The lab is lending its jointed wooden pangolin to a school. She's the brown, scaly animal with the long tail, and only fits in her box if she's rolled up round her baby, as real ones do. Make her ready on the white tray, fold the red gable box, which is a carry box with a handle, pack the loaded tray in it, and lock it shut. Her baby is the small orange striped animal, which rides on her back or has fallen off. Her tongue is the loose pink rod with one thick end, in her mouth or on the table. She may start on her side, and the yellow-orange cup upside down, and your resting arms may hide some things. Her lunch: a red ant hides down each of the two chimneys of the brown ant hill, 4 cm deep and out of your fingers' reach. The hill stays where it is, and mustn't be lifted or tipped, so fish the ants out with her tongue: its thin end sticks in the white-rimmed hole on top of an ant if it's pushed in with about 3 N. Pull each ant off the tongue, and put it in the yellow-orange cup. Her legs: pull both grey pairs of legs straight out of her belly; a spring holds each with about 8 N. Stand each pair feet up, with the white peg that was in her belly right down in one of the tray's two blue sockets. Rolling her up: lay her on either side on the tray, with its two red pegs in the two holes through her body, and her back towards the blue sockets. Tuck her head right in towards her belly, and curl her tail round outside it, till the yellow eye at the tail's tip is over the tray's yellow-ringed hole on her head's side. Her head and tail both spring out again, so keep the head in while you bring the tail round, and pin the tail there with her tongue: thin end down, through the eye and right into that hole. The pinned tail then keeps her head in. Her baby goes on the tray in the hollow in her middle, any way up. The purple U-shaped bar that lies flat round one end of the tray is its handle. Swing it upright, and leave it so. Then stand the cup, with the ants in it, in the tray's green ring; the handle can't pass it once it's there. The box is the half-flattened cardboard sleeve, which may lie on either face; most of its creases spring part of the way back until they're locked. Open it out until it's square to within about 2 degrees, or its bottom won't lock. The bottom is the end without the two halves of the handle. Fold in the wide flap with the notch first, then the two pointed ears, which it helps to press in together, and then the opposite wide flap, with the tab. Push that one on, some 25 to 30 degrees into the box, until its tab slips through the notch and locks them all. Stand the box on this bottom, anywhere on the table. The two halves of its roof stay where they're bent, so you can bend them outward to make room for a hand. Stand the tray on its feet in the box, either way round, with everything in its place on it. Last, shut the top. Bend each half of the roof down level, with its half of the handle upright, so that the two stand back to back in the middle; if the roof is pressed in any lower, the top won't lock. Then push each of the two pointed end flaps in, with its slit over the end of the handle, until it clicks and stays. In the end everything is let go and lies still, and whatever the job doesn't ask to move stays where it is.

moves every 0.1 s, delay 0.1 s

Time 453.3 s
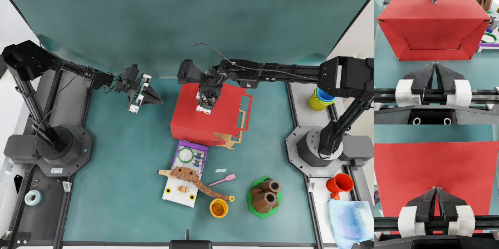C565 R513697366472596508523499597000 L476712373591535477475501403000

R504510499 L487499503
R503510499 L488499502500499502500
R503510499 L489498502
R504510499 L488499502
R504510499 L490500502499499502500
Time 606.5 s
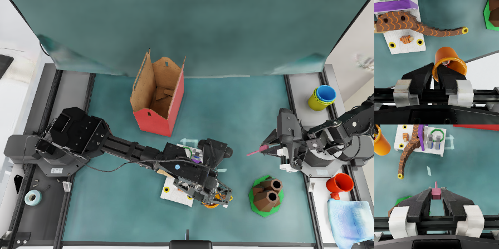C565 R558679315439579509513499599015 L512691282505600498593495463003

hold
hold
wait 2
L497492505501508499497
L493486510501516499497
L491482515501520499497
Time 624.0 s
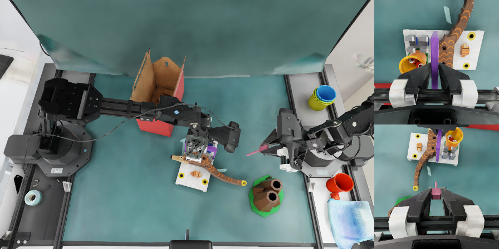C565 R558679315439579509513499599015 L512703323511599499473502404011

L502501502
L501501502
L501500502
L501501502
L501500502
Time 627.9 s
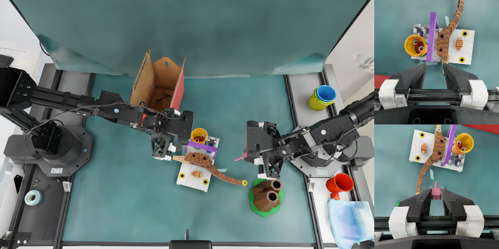C565 R543680310453588511505490599015 L496691323553585501483512402029

R462501487498493493490 L478506494496501476505
R463502486497492494490 L480517493494502477518
R463503486497492494490 L481525493493502478516
R465503487496492495490 L486533494491501481525
R466504488496492496490 L490536495489501483517
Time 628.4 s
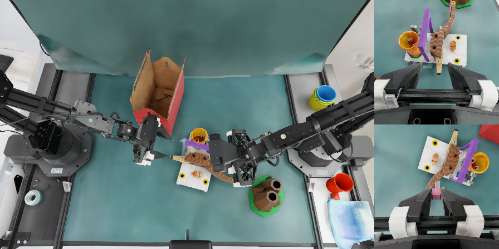C565 R527684304464593505490491599015 L487697320578562494486509401051

R475500491496495498490 L494530496492502489509
R475500491496494498490 L499525498497501495500
R475500490496493498490 L504522498
R478500491496494499490 L504520498
R484502494496497500490 L505519497
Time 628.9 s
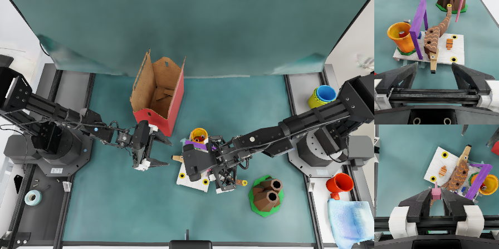C565 R516688300471596498478495598015 L486708319585551489486502401063

R489503496497498501490 L507517496
R491503496497499502490 L509515496
R493499497498499502490 L509509496
R495498498498500503490 L506504497
R497498499498500503490 L504501498
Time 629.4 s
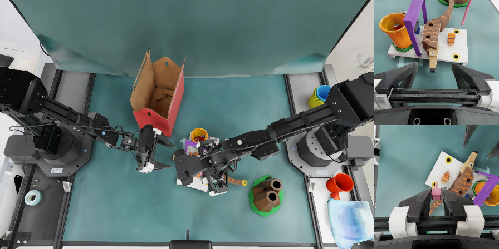C565 R512693299473596496475497597015 L488714318585552489486502401063

R498500499 L503500497
R501502500 L503500497
R502504500 L503500497
R502502500 L503499498
L502500498
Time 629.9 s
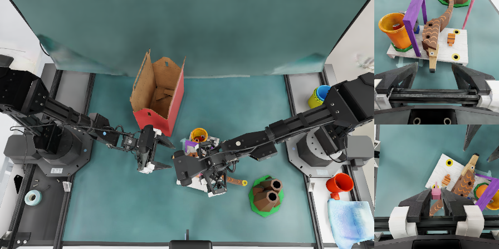C565 R511695298471596495475498597015 L488715318585552489486501401063

R502498501 L502500498
R501496500 L502500498
R502496501 L503499498
R502495501 L502500498
R502495500 L502500498
R501495500 L503499498
R501495500 L503499498
R501495500 L502500498
R502495500 L502500498
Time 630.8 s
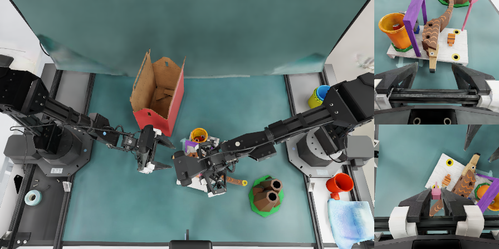C565 R512696298472596495475498597015 L488715318585552489486501401063

R501495500 L503499498
R501494500 L502500498
R501494500 L502500498
R501494500 L503499498
R501494501 L502500498
R501499500 L503503496
R501505499 L505506496
R500508498 L506509495
R501510498 L506509494500502499500
R502512498 L507508494
R502511499 L506509494
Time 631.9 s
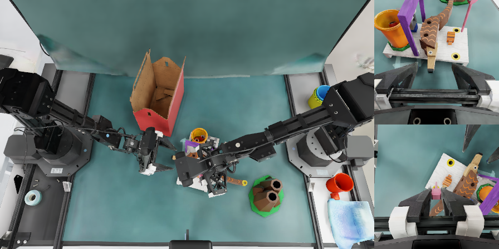C565 R512699298470595494475498597015 L489718317585551489486501401063

R502508498 L505505495
R502508499 L504502495
R502509499 L503500498
R502508499 L502500498
R502508499 L502500498
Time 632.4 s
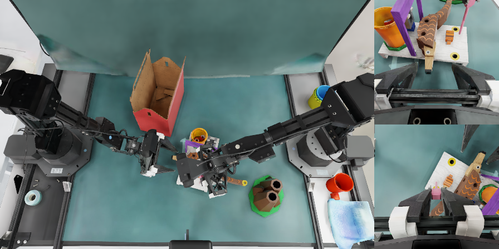C565 R512702298470595494475499597015 L490719316585551488485501401063

R502509499 L502500498
R502509499 L502500498
R502509499 L501501498
R504509499 L502500498
R504509500 L502500498
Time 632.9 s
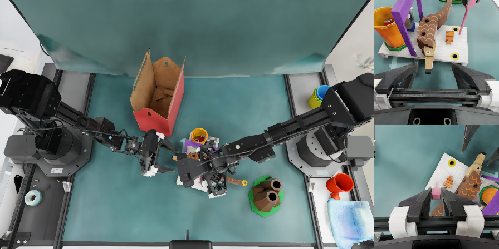C565 R512702298469595493475499597015 L490719316585551488485501401063

R503509500 L502500498
R503508499 L502500498
R503508500 L501501498
R504509500 L502500498
R504509499 L502500498
R504509500 L501501497
R504508500 L501501498
R504508500 L502500498
R504508500 L502500498
R504508499 L501501498
R504508499 L501501498
R504508499 L502500498
R504508500 L502500498
R504508500 L502500498
R504508499 L500501493
R504508499 L499501488501502499500
R504508500 L498501483501504499500
R504509500 L497502483501504500500
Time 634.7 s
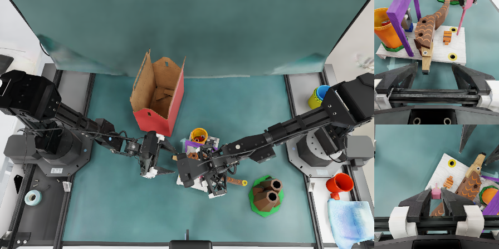C565 R512702298469595493475499597015 L490719314585551487484501401063

R504508500 L497503484501504500500
R504509500 L498504483501504500500
R504509499 L499503482500505501500
R504509500 L501502482500506501500
R504509500 L505501483500506500500
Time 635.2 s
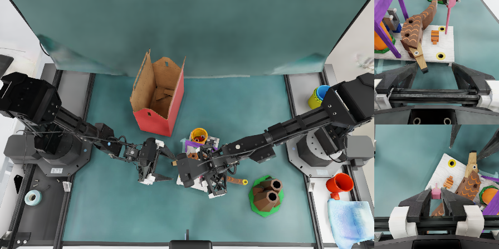C565 R512702298469595493475499597015 L489720308584551483480501402063

R504509499 L507501483501506500500
R504509500 L509501483501507500500
R504509499 L510500485500507499500
R504509500 L508500490500505499500
R504509500 L508501493500504500500
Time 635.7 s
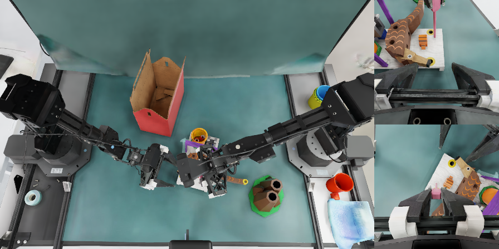C565 R512702298468595493475499597015 L492720302583551476471501404063

R505509500 L509500494500503500500
R504509500 L509501494501504500500
R504509499 L507501496
R504509499 L508500498
R504509500 L510500499
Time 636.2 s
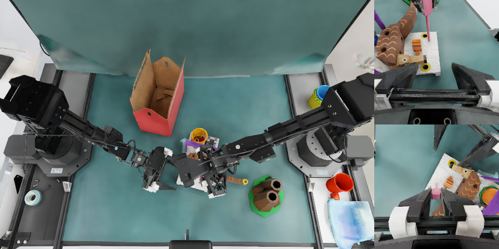C565 R512702298468595493475499597015 L494720299581551472467502406063

R504509500 L510500500500501499500
R504509500 L507500500
R504509499 L505500502
R505509500 L504499502
R505509499501500497490 L504499502
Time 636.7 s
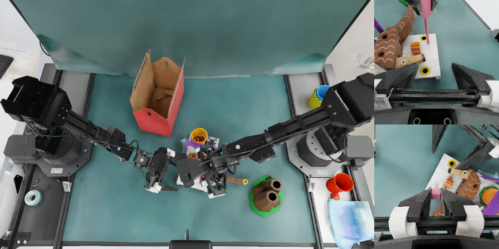C565 R512702298468595493475499597015 L496721299581552471465502406063

R504509499 L503499502
R505509500 L504498502
R505509500501500497490 L503499501
R505509500501500497490 L503498501
R505509500501500497490 L503499502
R505509500501500497490 L503499502
R505509500501500497490 L503499501
R505509500501500497490 L503499502
R505509500501500497490 L503499502
R504509500 L503499501
R504509500 L503499501
R504509500 L504498502
R504509500 L503499502
R504509500 L505499503
R504509500 L507499505
R504509500 L508500506
R504509500 L507501506
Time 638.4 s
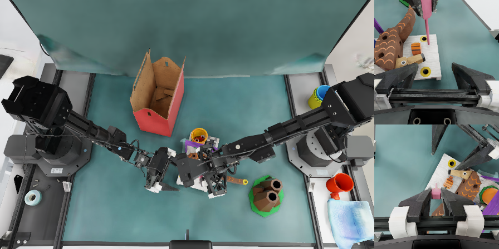C565 R512702298468595493475499597015 L497721299581551471465502406063

R504509500 L504504505
R504509500 L504504504
R504509500 L503505503
R504509500 L503506503
R504509500 L502507503
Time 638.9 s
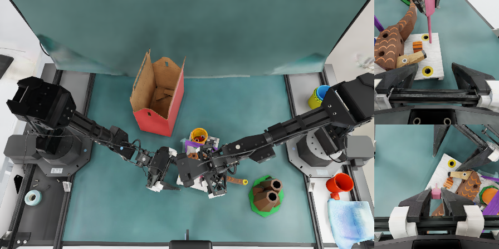C565 R512702298468595493475499597015 L497722300581551470465502406063

R504509500 L500511504
R504509500 L500510504
R504509500 L500509504
R504509500 L499508505500498503500
R504509500 L499509505500498503500
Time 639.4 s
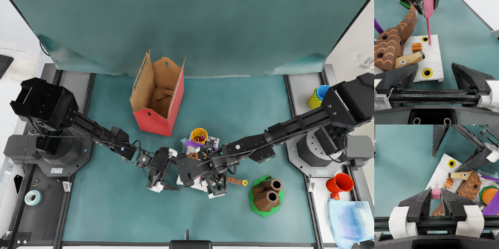C565 R512702298468595493475499597015 L498722299582548470464503407063

R504509500 L499509505500498503500
R504509500 L499509505500498503500
R504509500 L499509505500498503500
R504509500 L499509505500498503500
R504509501 L499509505500498503500
R504509500 L499509505500498503500
R504509500 L499509505500498503500
R504509500 L499509505500498503500
R504509500 L499509505500498503500
R504509500 L499509505500498503500
R504509500 L499509505500498503500
R504499500 L499509505500498503500
R504490500 L499509505500498503500
R504481500 L499509505500498503500
R501473500 L499509505500498503500
R501465498 L499509505500498503500
R502459498499501504490 L499509505500498503500
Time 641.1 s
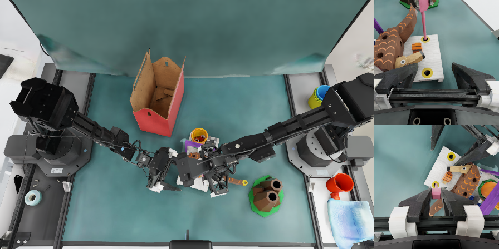C565 R514700299475597496476498597015 L498722299582548470464503407063

R515462496499506505490 L499509505500498503500
R527468495499511505490 L499509505500498503500
R524478493499508504490 L499509505500498503500
R529484493500507503490 L499509505500498503500
R534486495500509502490 L499509505500498503500
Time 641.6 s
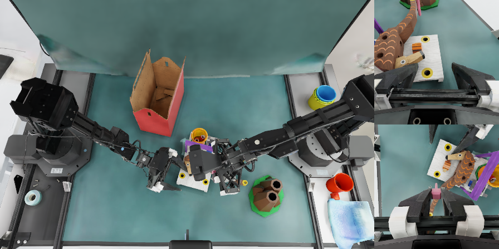C565 R522691299472596498488498599015 L498722299582548470464503407063

R528487495500506502490 L499509505500498503500
R530487495500506503490 L499509505500498503500
R534488496500508504490 L499508505
R528489496500506504490 L499509505500498503500
R526492495500504504490 L499509505500498503500
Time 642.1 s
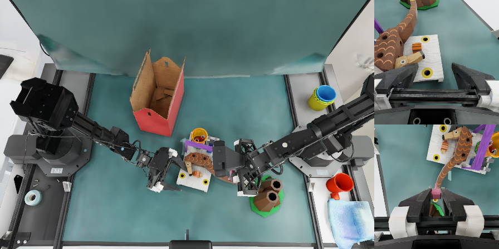C565 R536687298470595502502498600015 L498722299582548470464503407063

R525496497500504503490 L499509505500498503500
R524496497500503502490 L499509505500498503500
R519500497 L499509505500498503500
R515503498 L499509505500498503500
R512505499 L499509505500498503500
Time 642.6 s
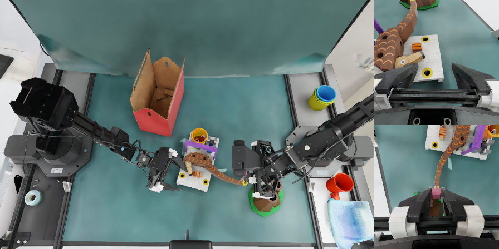C565 R546687297468595504508498600015 L498722299582548470464503407063

R507502498 L499509505500498503500
R505501497 L499509505500498503500
R505502497 L499509505500498503500
R506503497 L498509505500498503500
R506503497 L499509505500498503500
